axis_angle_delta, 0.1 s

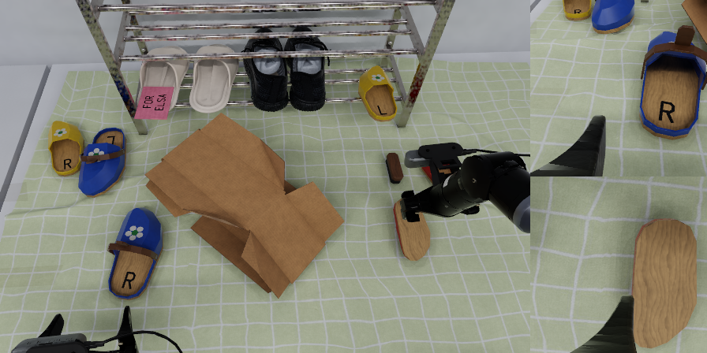R 356 -265 104, 24 1 -97, 9 -100 1, 77. L 170 320 111, 91 9 -41, 9 -100 -3, 100. Camera 6 50 777, 54 -2 -84, -3 -100 0

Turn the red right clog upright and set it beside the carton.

right position: 0.9 0.2 -0.2; rotation: -0.03 0.99 0.15 3.1; gripper: 7.7
